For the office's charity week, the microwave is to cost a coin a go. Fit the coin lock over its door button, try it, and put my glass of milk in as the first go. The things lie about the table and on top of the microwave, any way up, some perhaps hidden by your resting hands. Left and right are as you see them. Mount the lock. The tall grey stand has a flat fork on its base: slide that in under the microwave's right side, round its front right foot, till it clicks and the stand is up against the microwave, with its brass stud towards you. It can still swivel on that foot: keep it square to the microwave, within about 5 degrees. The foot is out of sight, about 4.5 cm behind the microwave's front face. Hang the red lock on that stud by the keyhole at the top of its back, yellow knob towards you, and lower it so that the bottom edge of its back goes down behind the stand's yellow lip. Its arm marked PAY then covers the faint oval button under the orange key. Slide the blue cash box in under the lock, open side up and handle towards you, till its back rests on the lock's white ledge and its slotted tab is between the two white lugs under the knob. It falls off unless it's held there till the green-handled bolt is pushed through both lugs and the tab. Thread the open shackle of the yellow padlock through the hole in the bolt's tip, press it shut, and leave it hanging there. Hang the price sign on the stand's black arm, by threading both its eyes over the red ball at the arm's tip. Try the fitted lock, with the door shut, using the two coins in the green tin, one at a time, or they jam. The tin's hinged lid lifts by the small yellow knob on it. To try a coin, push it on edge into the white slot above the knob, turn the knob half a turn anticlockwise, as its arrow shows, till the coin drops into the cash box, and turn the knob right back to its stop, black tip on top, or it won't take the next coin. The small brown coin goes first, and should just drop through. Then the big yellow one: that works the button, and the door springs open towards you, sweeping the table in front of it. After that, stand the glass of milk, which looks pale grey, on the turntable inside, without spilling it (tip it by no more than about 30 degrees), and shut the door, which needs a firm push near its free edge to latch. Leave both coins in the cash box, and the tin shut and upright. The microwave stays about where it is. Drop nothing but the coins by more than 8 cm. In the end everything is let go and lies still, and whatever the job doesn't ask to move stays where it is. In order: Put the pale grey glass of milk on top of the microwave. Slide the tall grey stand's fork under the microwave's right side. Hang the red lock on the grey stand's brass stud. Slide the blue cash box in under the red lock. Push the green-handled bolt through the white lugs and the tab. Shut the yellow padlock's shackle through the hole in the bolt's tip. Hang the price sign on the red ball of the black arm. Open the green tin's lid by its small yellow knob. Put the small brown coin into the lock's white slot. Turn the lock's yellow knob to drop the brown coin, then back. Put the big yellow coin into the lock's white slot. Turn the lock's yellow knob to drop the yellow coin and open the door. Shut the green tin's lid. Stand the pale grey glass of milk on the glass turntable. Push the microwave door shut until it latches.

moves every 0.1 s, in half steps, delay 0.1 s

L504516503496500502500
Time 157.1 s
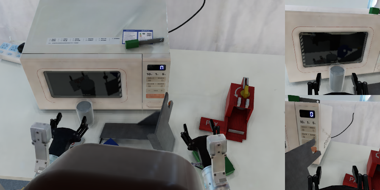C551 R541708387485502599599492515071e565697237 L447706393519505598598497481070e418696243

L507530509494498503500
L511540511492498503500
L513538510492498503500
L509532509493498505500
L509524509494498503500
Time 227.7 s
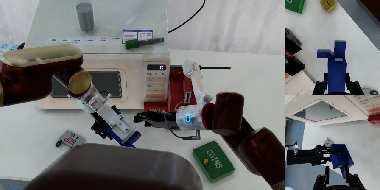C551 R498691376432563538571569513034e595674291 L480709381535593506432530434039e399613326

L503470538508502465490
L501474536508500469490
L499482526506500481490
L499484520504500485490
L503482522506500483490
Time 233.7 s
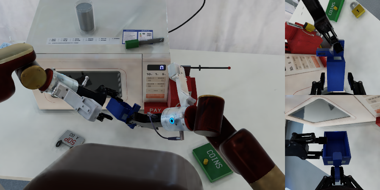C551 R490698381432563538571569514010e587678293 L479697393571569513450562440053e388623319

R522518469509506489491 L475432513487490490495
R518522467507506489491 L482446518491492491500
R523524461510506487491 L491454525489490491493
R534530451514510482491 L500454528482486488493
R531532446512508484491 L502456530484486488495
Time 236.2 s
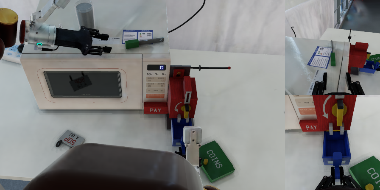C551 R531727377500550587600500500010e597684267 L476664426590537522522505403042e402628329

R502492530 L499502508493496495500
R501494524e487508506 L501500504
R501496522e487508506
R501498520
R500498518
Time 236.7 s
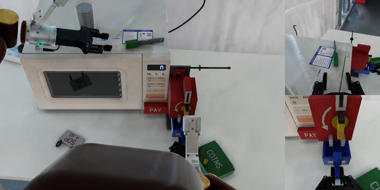C551 R531726384500550587600500499010e594685271 L476664427591536523525501403042e404630330

R500496518
R502496518
R502496518
R500496514
R501496508
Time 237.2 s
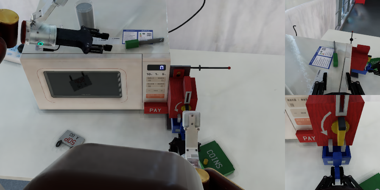C551 R531725388500550587600500499010e593686273 L476664427591535523524500403042e405630330

hold
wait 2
L523510505
L539516509
L535514506
L523510509
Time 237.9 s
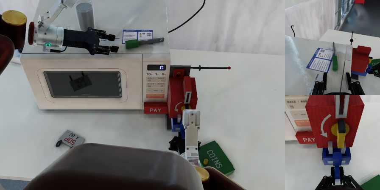C551 R531725388500549587600501499010e593686273 L480666428591535522524500403042e407630331

L522508511
L527510507
L519508508
L513504506
L511502507
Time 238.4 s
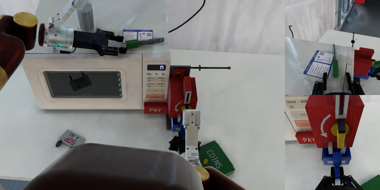C551 R531725389500549587600501499010e593686273 L487668429591535522524500403042e412632333

L511504507
L513506504
L513506504
L509502505
L504500503500498500460
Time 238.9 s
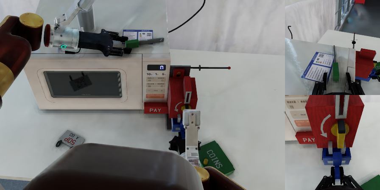C551 R531725389500549587600501499010e593686273 L490669430591535522524500403042e415633334

L499498504500498500460
L498498500502500500470
L498498500502500500487
L500498502500500500487
L500498502500500500487
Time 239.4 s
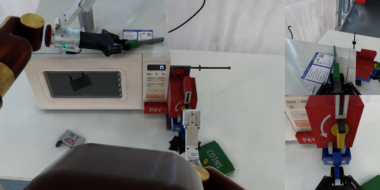C551 R531725389500549587600501499010e593686273 L490669430591535523525500403014e415633334

hold
hold
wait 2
L496472497
L491446493
L474458473502502500490
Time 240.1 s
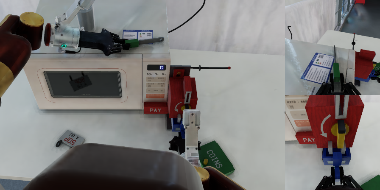C551 R531725389500549587600501499010e593686273 L490667430591535523525499403014e413632333

L464490452502506500490
L454512441500506500490
L475510461
L475512461502506502490
L467516450502508502490
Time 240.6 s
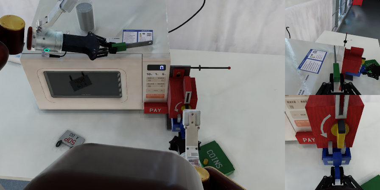C551 R531725389500549587600501499010e593686273 L481664420592534520522499402014e398629326

L452522444500506502490
L473518459
L484530456500508502490
L483540448502510500490
L476554441500510502490
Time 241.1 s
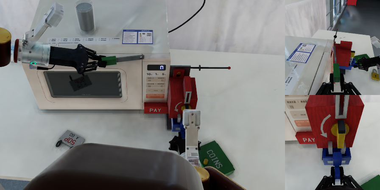C551 R531725389500549587600501499010e593686273 L475667410593533516517500401014e389630320

L487538459500506502490
L502542466500508500490e491524489
L509556463500510500490e495530493
L513568456500510500490
L508544471500506502490
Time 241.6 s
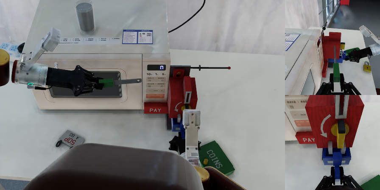C551 R531725389500549587600501499010e593686273 L473679398594532509509501400014e385635316

L518546482500504502490
L530556486500506502490
L542572481498508502490
L525548489
L525548493500504502490
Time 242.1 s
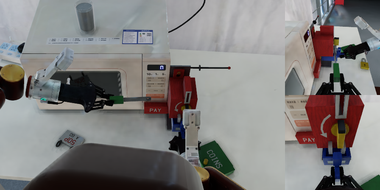C551 R531725389500549587600501499010e593686273 L480691394595532504504500400014e389640318

L536554499502506500490
L549566492500508502490
L528548494
L524542499
L526542501502502502490
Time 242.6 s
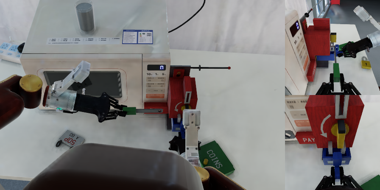C551 R531725389500549587600501499010e593686273 L488701393595531501500501400014e396646322

L531544494500506500490
L522538497
L512528500
L511520505
L509516509
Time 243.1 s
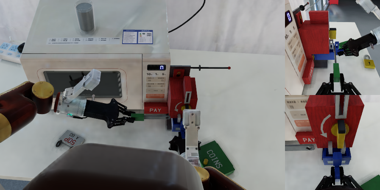C551 R531725389500549587600501499010e593686273 L494709393595531498498501400013e402650325

L511514507
L507512507
L507510507
L509510507
L509510507
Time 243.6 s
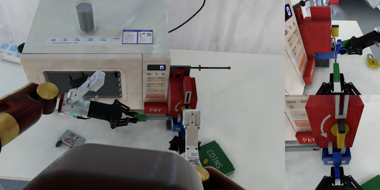C551 R531725389500549587600501499010e593686273 L496713395595531499498501400013e407653326

L504506503
hold
hold
hold
R499496504 L508498499
R499492508 L514498500498502498490
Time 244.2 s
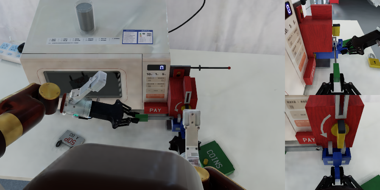C551 R531725389500549587600501499010e593686273 L497714395595531499498501400013e409654327

R500492514 L512500498
R500494518 L504502501
R500496512
R499496510
R500498512
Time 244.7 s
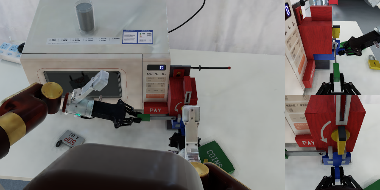C551 R531724391500549587600500499010e592686275 L499713395595531498497500400013e411654327

R499498510
R500496512
R500498514
R500496512
R499498506
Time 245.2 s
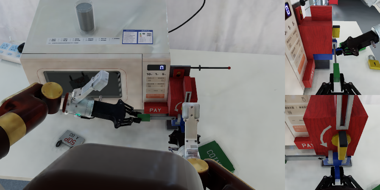C551 R531724394500549587600500499010e591685276 L499713395595531498497500400013e411654327

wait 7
L506500499
L510502501
L514500500
L514500500
L514500500
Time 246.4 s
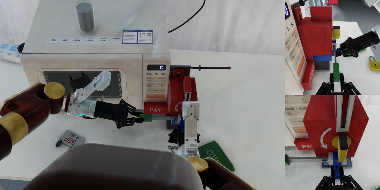C551 R531724394500549587600501499010e591685277 L501713395595531498497500400014e412655328

L518500500
L522500499
L524500499
L526500497
L524500497
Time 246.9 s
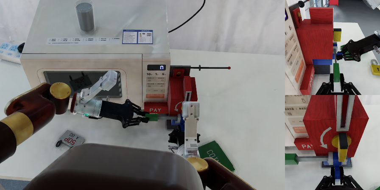C551 R531724394500549587600501499010e591685277 L505713396595530498498500400014e414655328

L524500497
L524500497
L528500496
L532500498
L532500498
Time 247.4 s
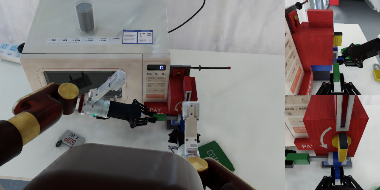C551 R531724394500549587600501499010e591685277 L512713395595530498498499400014e417655329

L526502497
L520502497
L512502497
L512500497
L514500498
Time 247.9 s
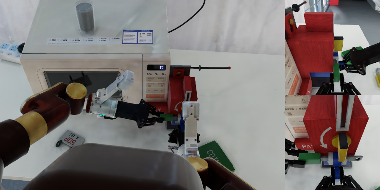C551 R531724394500549587600501499010e591685277 L516713395595530498498499400014e420655330

L518500498
L516500498
L512500497
L506500497
L504500498
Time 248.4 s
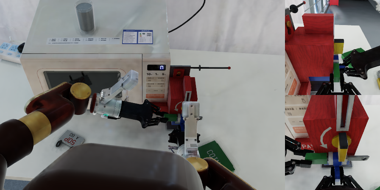C551 R531724394500549587600501499010e591685277 L519713395595530498498499400014e422656330

hold
hold
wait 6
R500500500498500500514 L500502498500500500514
R502500500498500500514 L500502498500500500512
R502498502500500500512 L500500500500500500510
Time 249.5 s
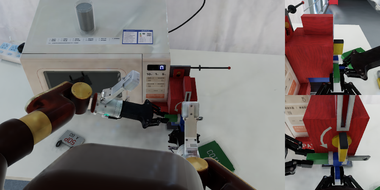C551 R531724394500550587600501500015e591685277 L520713395595531497497500400019e422655330

L496502502
L496502502
L497502504
L497502504
R503486475 L472490504
R502472451 L450478502
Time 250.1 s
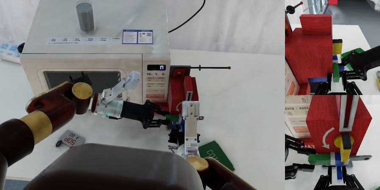C551 R531723394500550587600501499022e592685276 L520713394595530497497500400024e421655330

R515466444508502499510 L449474496501498508500
R534464449516504496510 L467474482500500514500
R542470450515504494507 L481470474502502514500
R544472452516502496506 L489488475502502518509
R549472457520504495505 L498506472503502522509
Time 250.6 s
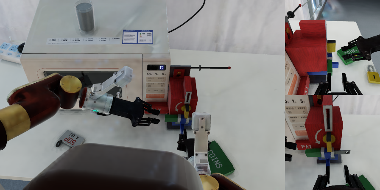C551 R538713383504539592600498497032e600682267 L512707391592539497496501400026e409647329

R553474459521504493500 L506510469503502524507
R532490470509502495500 L500506484500502514500
R535488471509504495500 L500506484502502514508
R544472468520504495500e525478459 L499516480501500522507
R553474459522504495500 L506510471503502524505
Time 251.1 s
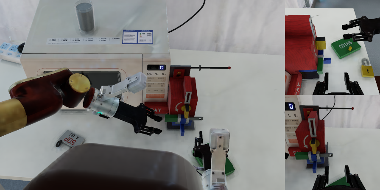C551 R547706376507525597600495494036e607677259 L513709385585552496494501400036e406641329

R535492471510504497500 L502504486502502514500e496492501
R537488473509504495500 L502506484502502514508e498494500
R547468470520504495500 L501510480503500520508
R558470462521506493500 L507508473503502524506
R535488473511504495500 L504506483502500514500
